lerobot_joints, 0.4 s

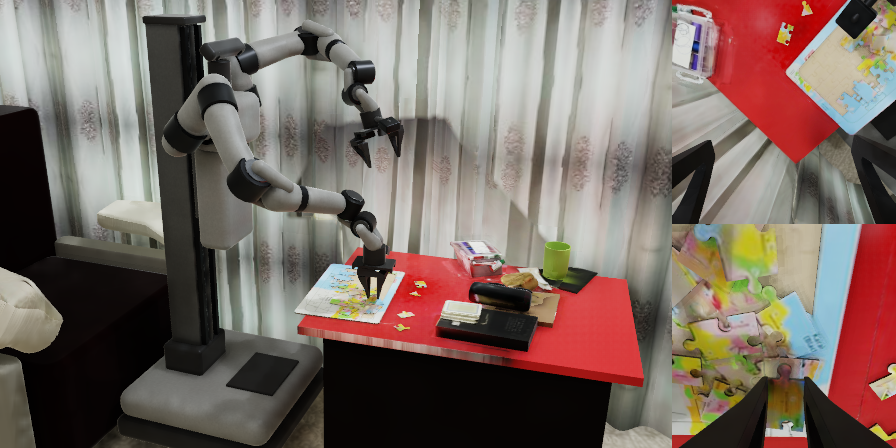R joints -46 29 -69 -93 -20 49 -64, 443 -81 39, 0 -1 -100, 100 9 0, 22. L joints -103 51 -86 -108 100 62 12, 398 137 341, 31 -2 -95, -67 -71 -21, 89. Camera 914 -1656 830, -32 88 -34, 94 34 0
{"right_j1.pos": -45.6, "right_j2.pos": 28.6, "right_j3.pos": -69.1, "right_j4.pos": -92.7, "right_j5.pos": -19.9, "right_j6.pos": 48.9, "right_j7.pos": -63.6, "right_grip.pos": 24, "left_j1.pos": -102.6, "left_j2.pos": 51.1, "left_j3.pos": -86.1, "left_j4.pos": -108.0, "left_j5.pos": 100.5, "left_j6.pos": 62.5, "left_j7.pos": 11.9, "left_grip.pos": 99}

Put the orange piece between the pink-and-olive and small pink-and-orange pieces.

{"right_j1.pos": -47.1, "right_j2.pos": 25.3, "right_j3.pos": -69.0, "right_j4.pos": -87.2, "right_j5.pos": -22.5, "right_j6.pos": 41.4, "right_j7.pos": -65.8, "right_grip.pos": 20, "left_j1.pos": -102.6, "left_j2.pos": 51.1, "left_j3.pos": -86.1, "left_j4.pos": -108.0, "left_j5.pos": 100.5, "left_j6.pos": 62.5, "left_j7.pos": 11.9, "left_grip.pos": 99}
